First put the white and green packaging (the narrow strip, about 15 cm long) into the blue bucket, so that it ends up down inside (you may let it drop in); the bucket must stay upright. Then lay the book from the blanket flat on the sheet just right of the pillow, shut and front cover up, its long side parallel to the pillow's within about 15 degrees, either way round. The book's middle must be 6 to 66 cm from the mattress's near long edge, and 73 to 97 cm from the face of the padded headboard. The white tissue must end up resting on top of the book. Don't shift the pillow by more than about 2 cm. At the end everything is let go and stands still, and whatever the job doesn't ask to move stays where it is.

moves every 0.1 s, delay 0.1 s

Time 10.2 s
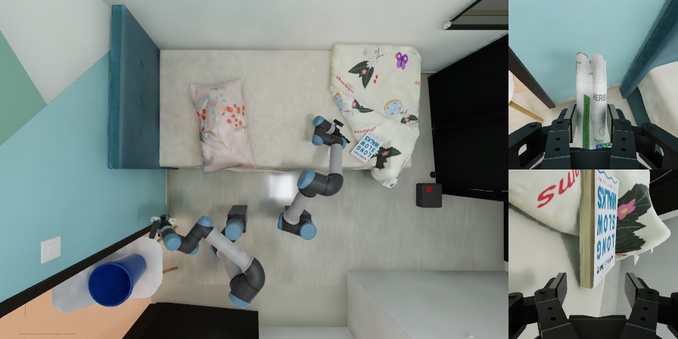C590 R665922301582541460519415451056 L354845170445581520529496596029

L472496371499479510490
L468497374499480509490
L463498376499481508490
L453499381499483507490
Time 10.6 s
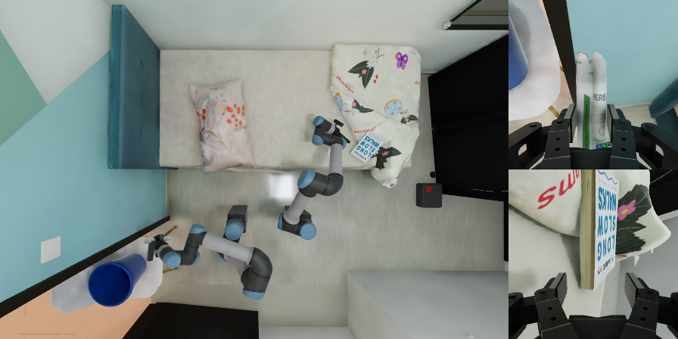C590 R665922302582540460518415451056 L346844140436576509512498599029

L443498386499484507490
L432498394499487506490
L422498401499488505490
L413499412499491504490
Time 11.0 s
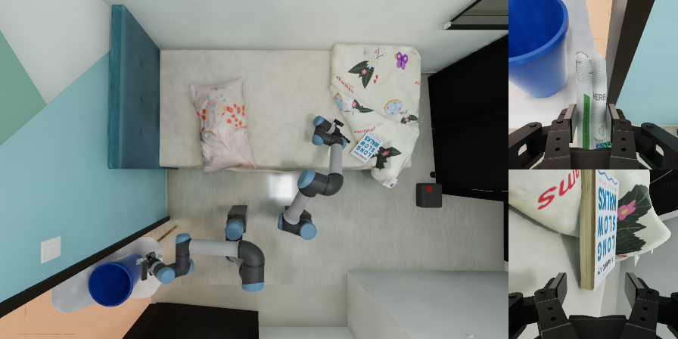C590 R665922302582540460518415451056 L333844113432573499499499600029

L406500420499493503490
L400500429499495503490
L395501435500496502490
L393501440500497502490
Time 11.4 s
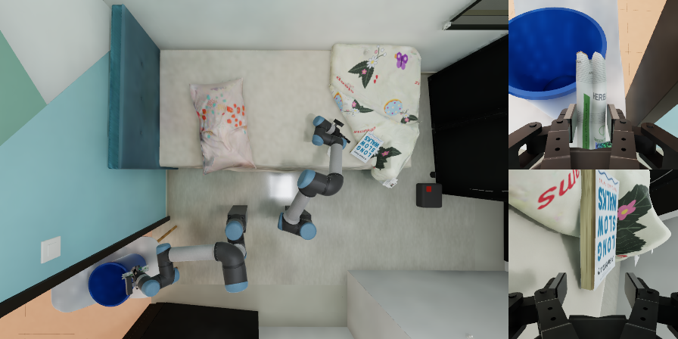C590 R665922302582541460518415451056 L311844093430572494492500600029

L391501442
L394505446
L397508448500498500490
L408516456
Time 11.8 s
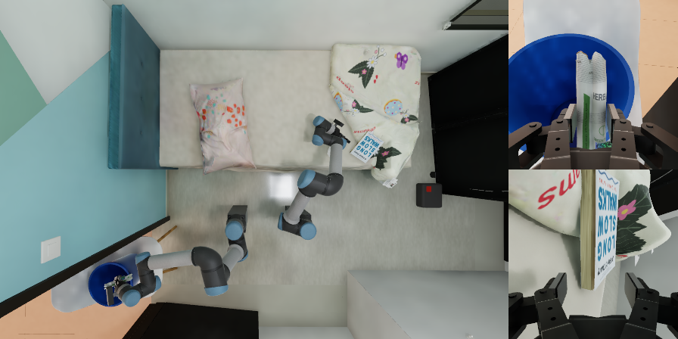C590 R665922302582541460518415451056 L288844081430571493490500599029

L418523462
L437523472
L453521480
L470515487
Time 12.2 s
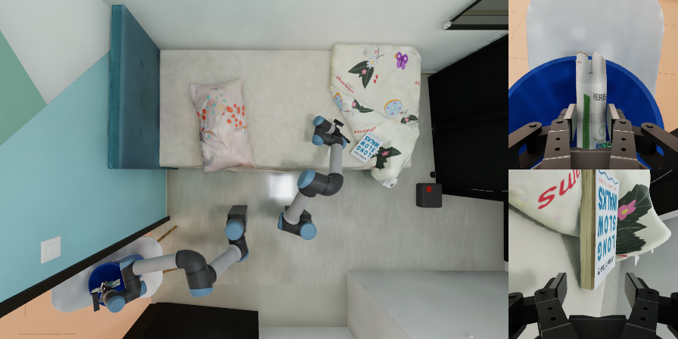C590 R665922302582541460518415451056 L267848070430571492488500599029

L482509493
L490504496
L495501498
L497500499
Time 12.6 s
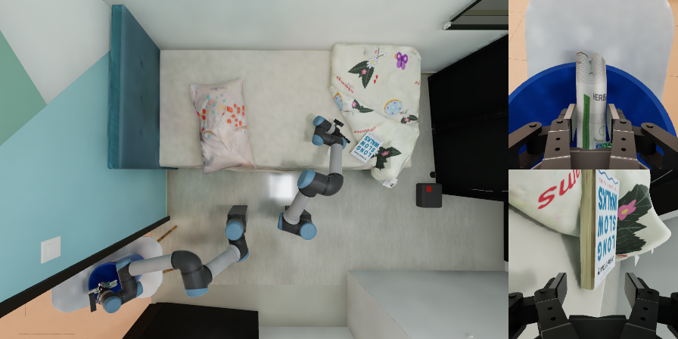C590 R665922302582541460518415451056 L260852067430571492488500599029

hold
hold
hold
L502499501
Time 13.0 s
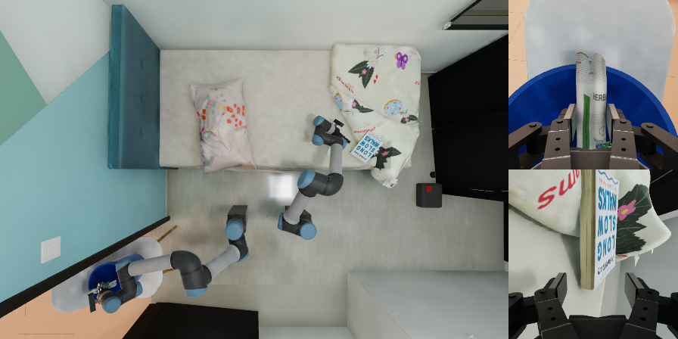C590 R665922302582541460518415451056 L259852067430571492488500599029

L502499501
L502499501
hold
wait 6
L499500500500500500538
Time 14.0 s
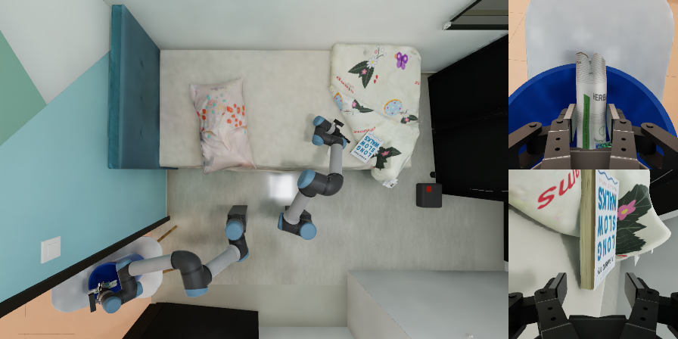C590 R665922302582541460518415451056 L259852067430571492488500599029

L499500500500500500538
L499500500500500500538
L499500500500500500538
L499500500500500500538
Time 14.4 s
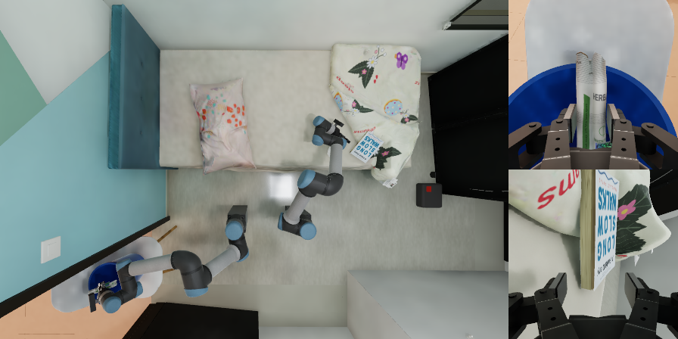C590 R665922302582541460518415451056 L259852067430571492488500599037

L499500500500500500523
L499500500500500500509
hold
hold
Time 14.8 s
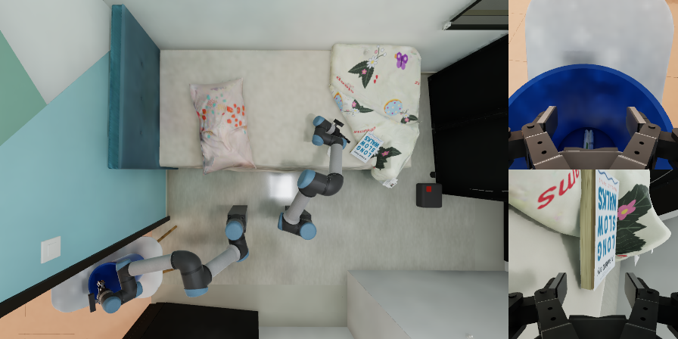C590 R665922302582541460518415451056 L259852067430571492488500599067

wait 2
R506503499 L507499502
R511506498 L515496504
R523513495 L532491510
R534520492 L547485515
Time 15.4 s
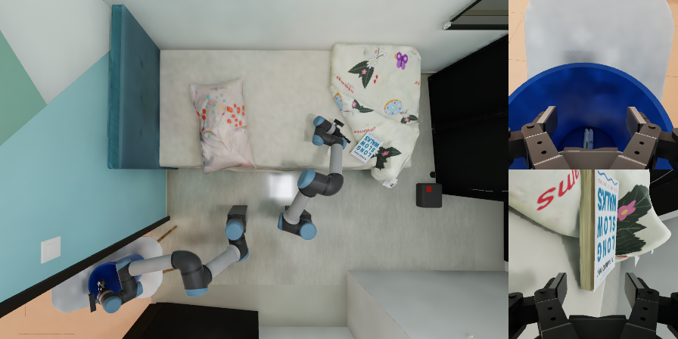C590 R666922302582541460518415451056 L260852068430571492488500599068

R542525490500499500500 L559480520
R547528489 L567477523
R547527487 L572476524
R545526486 L574475525
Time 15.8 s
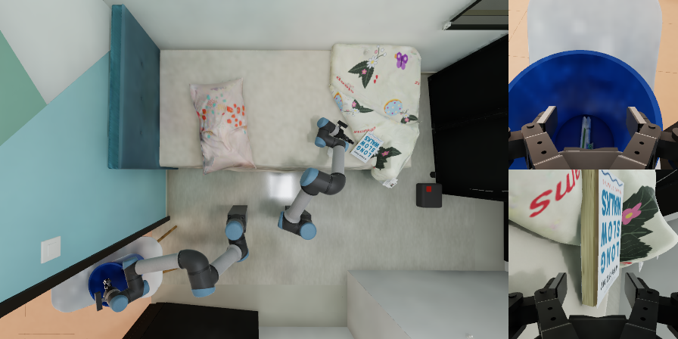C590 R675926300582541461518415451056 L273848072430571492488500599068

R540522485 L572476524
R535518484 L569477523
R531514483 L556482518
R527511483 L545486515
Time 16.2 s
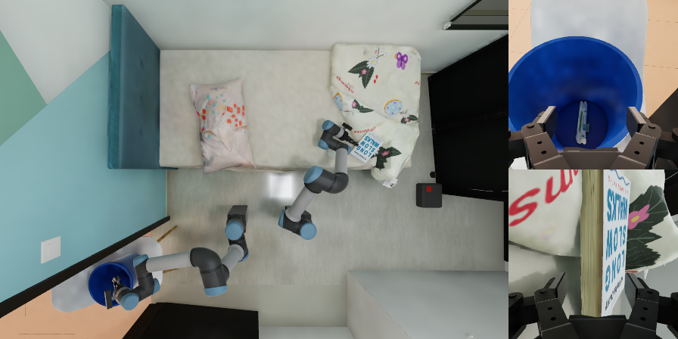C590 R684931297583541461519415451056 L289842077430571492488500599068

R523509485 L530491510
R520508486 L519494506
R516507488 L511497503
R514507490 L506498502
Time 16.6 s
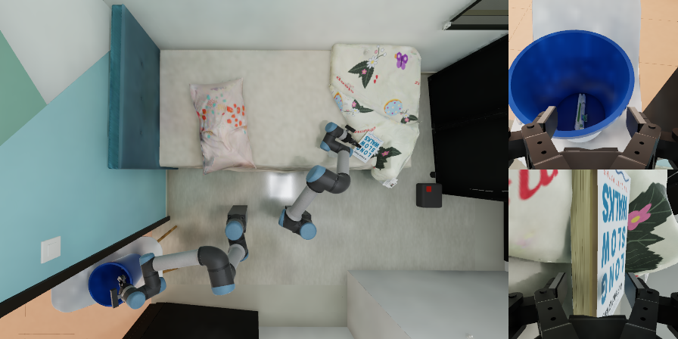C590 R690932294583541461519415451056 L297840080430571492488500599068

R510506492 L504499501
R507506494 L503499501
R504506496 L503499501
R503506497
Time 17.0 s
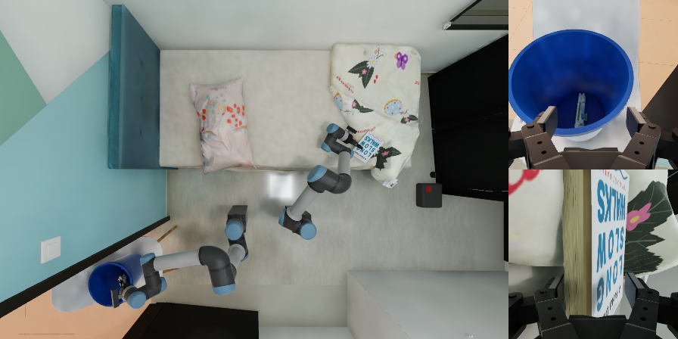C590 R692932292583540461518415451056 L298839080430571492488500599068

R502506498
R502505498
R501505498
R501504499
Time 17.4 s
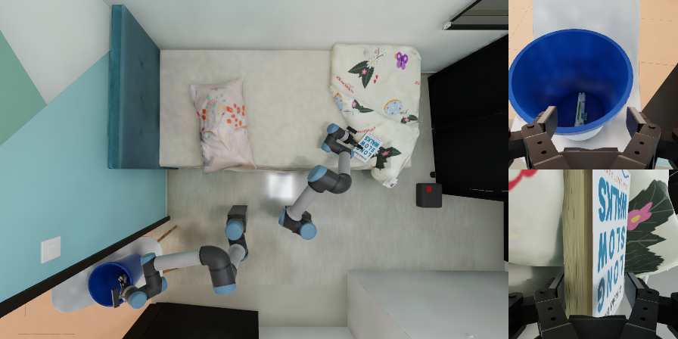C590 R693933292583541461519415451056 L299839080430571492488500599068

R500502499
hold
hold
hold
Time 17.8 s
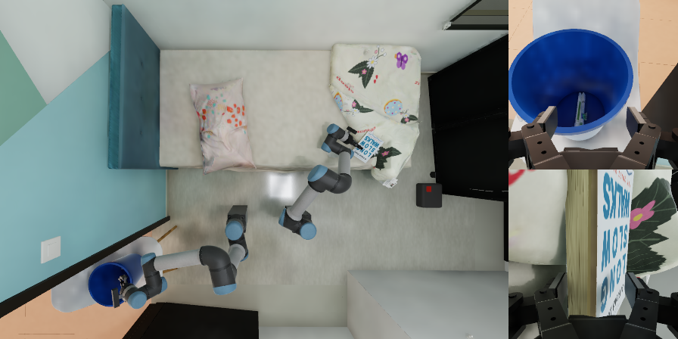C590 R693934291582541461519415451056 L299839080430571492488500599068

hold
R500499501500499500460
R500498501500499500460
R500498501500499500460
hold
